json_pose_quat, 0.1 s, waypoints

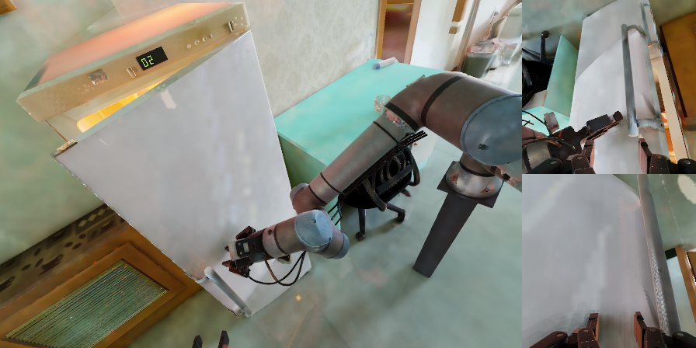R 413 331 200, 70 51 -50, -59 80 0, 40. L 238 472 310, 64 -58 -51, 67 74 0, 48. Camera 12 381 808, 62 -39 -68, -69 -67 -25
{"right": {"position": [0.413, 0.331, 0.200], "rotation": [0.476, -0.272, 0.822, 0.155], "gripper": 0.040}, "left": {"position": [0.238, 0.472, 0.310], "rotation": [0.464, 0.311, 0.810, -0.178], "gripper": 0.048}}

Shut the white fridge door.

{"right": {"position": [0.438, 0.341, 0.200], "rotation": [0.477, -0.269, 0.823, 0.153]}, "left": {"position": [0.237, 0.473, 0.310], "rotation": [0.464, 0.313, 0.809, -0.181]}}
